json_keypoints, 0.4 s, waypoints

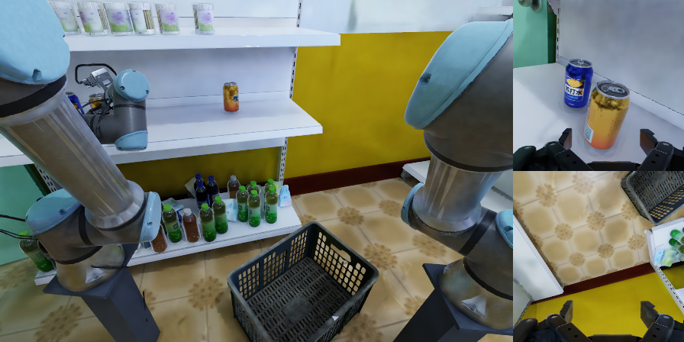R 375 -547 929, 49 0 -87, 1 100 1, 88. L 389 587 799, 55 71 -43, 83 -53 17, 88. Camera -347 15 1086, 82 7 -57, 9 -100 0
{"right": {"points": [316.3, -547.3, 1033.6, 374.0, -601.3, 928.4, 375.5, -493.7, 929.1]}, "left": {"points": [322.8, 501.0, 851.4, 433.2, 558.0, 808.3, 344.0, 615.4, 790.1]}}

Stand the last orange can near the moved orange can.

{"left": {"points": [404.1, 408.7, 869.1, 526.1, 430.0, 824.8, 459.8, 514.0, 813.4]}}
